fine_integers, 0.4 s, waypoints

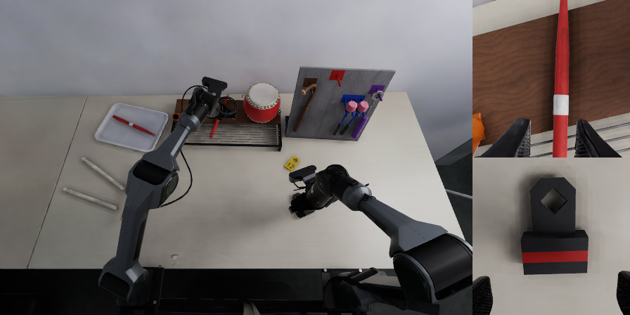R 226 -211 73, -1 0 -100, 42 -91 -1, 82. L 563 103 114, 50 -3 -86, -27 -96 -12, 27. Camera 0 0 850, 45 3 -89, 2 -100 -2
22604,-21150,7290,-30621,-6825,118,8223,56269,10297,11401,-29531,4518,-8004,2662

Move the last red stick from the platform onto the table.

22604,-21148,7290,-30619,-6820,118,8184,56671,9793,10754,-29488,4604,-8167,2718
